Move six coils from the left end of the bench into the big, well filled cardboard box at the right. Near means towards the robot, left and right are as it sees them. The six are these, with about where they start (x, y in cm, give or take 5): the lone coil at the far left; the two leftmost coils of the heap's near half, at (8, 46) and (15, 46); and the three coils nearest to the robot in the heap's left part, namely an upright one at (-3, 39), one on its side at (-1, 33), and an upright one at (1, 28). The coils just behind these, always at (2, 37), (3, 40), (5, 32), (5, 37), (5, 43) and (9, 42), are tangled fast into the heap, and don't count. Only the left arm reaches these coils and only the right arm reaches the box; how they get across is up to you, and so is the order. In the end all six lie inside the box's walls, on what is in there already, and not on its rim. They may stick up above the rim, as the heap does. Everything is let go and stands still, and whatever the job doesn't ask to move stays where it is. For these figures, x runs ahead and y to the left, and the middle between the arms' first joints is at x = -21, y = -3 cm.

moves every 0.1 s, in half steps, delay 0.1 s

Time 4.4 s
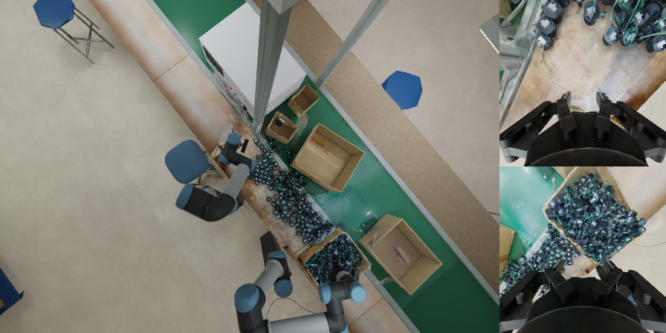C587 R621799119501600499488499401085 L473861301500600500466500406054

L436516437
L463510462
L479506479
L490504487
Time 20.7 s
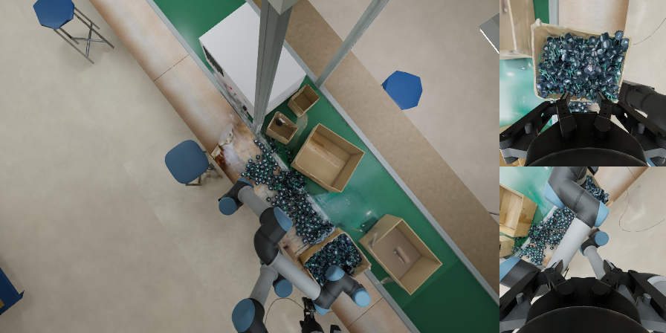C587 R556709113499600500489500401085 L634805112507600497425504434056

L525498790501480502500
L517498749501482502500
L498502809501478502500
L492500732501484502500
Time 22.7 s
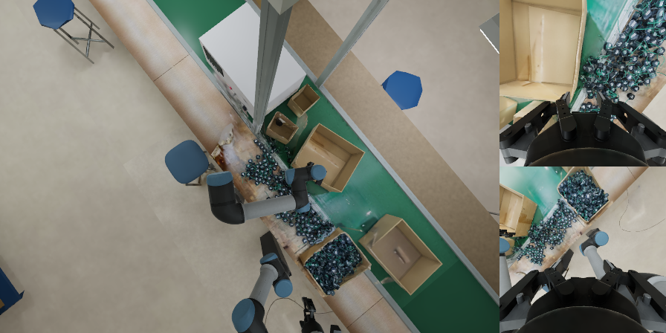C587 R556709113499600500489500401085 L580817260502600501459502409056

L257558622499476503500
L313544586498482501500
L270558583498478501500
L244568571498476501500
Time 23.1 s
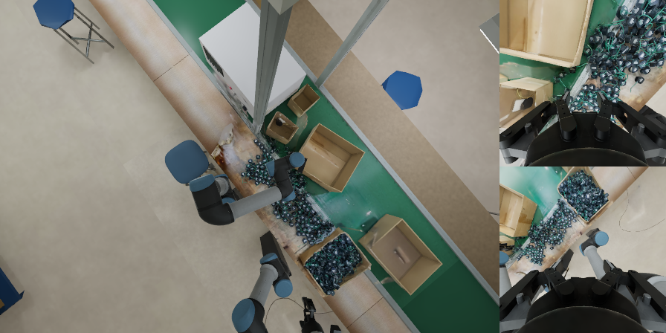C587 R556709113499600500489500401085 L555823274501600501467501406056

L291556552498482501500
L282562538498480501500
L297560523498482501500
L315558510498484501500
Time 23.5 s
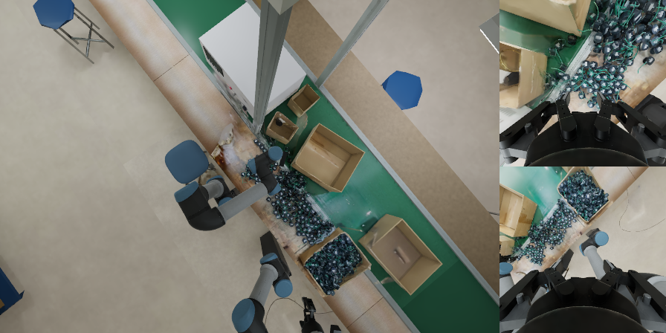C587 R556709113499600500489500401085 L528831280500600500475500403056

L352546504500486500500
L400532497500490500500
L441520496
L468510497
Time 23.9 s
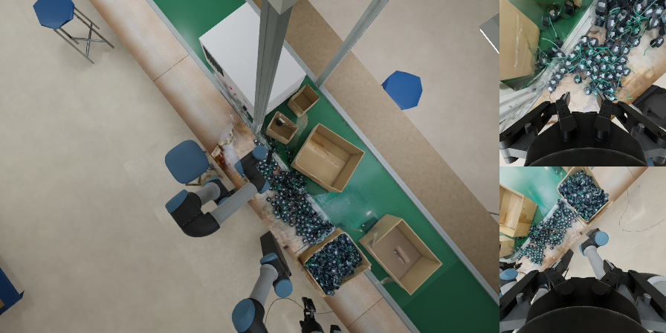C587 R556709113499600500489500401085 L512836281500600500481500402056

L484506499
L491504500
L496502500
hold
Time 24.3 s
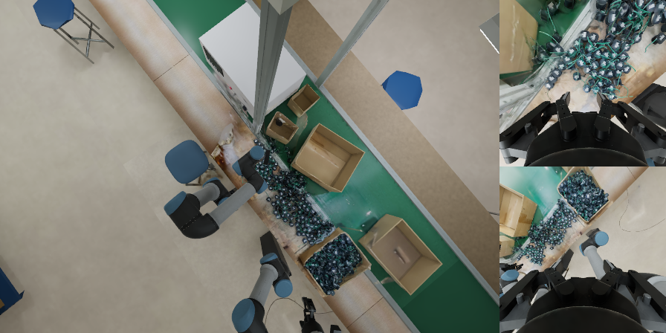C587 R556709113499600500489500401085 L510836281500600500481500402056

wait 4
L505510502
L514536511
L525574521
L533616529
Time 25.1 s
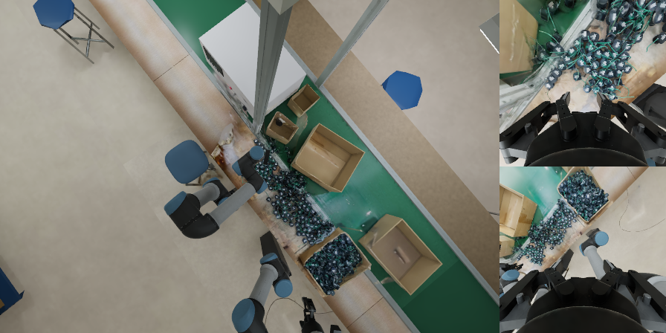C587 R556709113499600500489500401085 L510839281500600500481500402056

L537652532
L533672529
L523676522
L515662513
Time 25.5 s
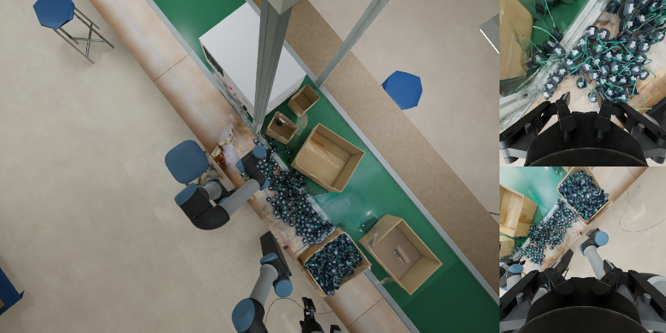C587 R556709113499600500489500401085 L515856285500600500481500402056

L506628508
L502588504
L500552500
L499528498
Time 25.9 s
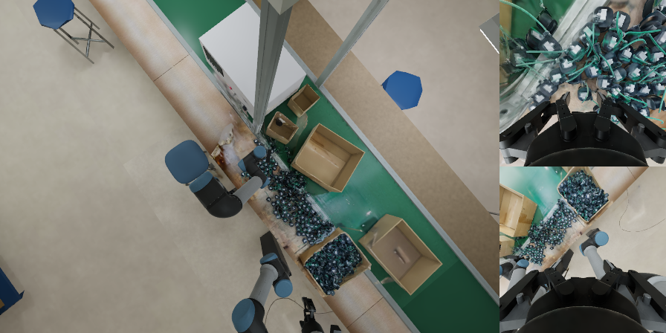C587 R556709113499600500489500401085 L516871286501600500481500402056

L499514498
L499508498
L499506498
L500504500
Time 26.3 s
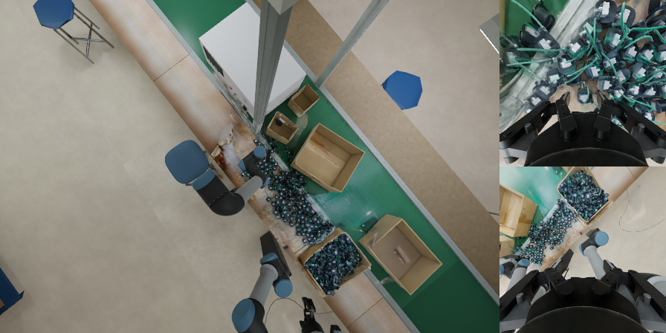C587 R556709113499600500489500401085 L516872286500600500481500402056

hold
hold
hold
hold
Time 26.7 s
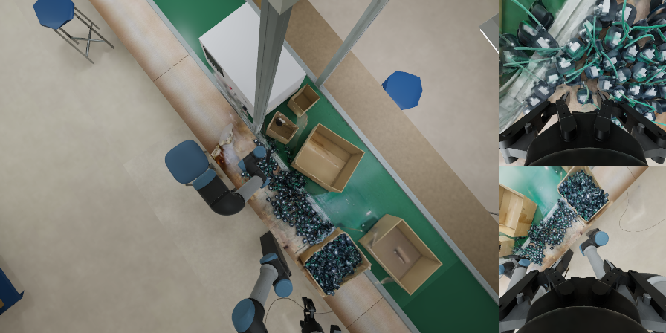C587 R556709113499600500489500401085 L516873286500600500481500402056

hold
L500498500500500500460
L500498500500500500460
L500498500500500500460
hold
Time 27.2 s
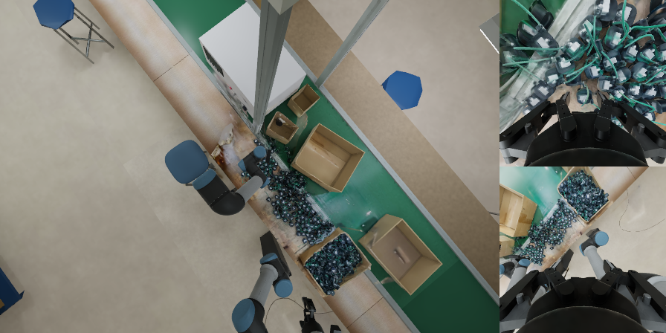C587 R556709113499600500489500401085 L516873286500600500481500402045

L501496502500500500460
L501496502500500500468
L501496502500500500468
L500496500500500500468
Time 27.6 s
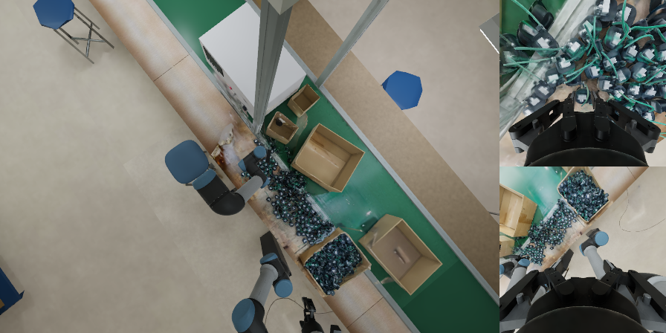C587 R556709113499600500489500401085 L516872286500600500481500402032

L500484500
L500472500
L500440500
L500410500
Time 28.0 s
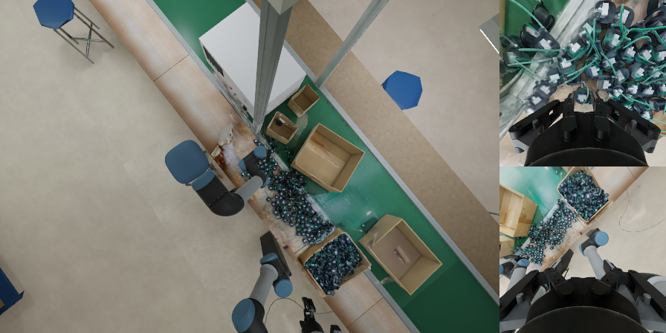C587 R556709113499600500489500401085 L516870286500600500481500402032

L515380480500504500490
L528356461500508500490
L550352431500512500490
L566354408500516500490
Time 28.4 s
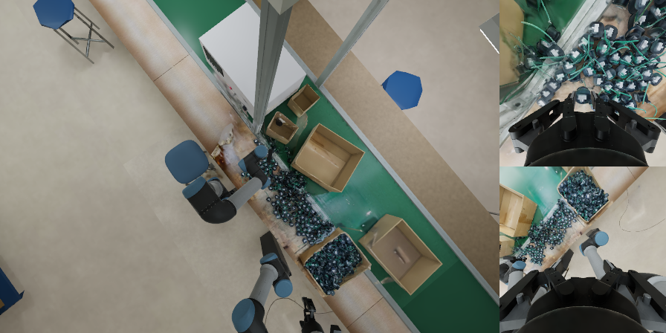C587 R556709113499600500489500401085 L518855284500600500480500402032

L554392420500512500490
L563402407500514500490
L571408399500514500490
L582404386500516500490
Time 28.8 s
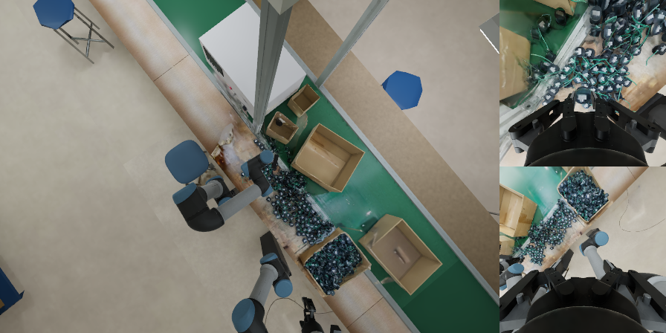C587 R556709113499600500489500401085 L525841273500600500474500403032

L590398375500516500490
L571422399500512500490
L572420397500514500490
L574418393500514500490
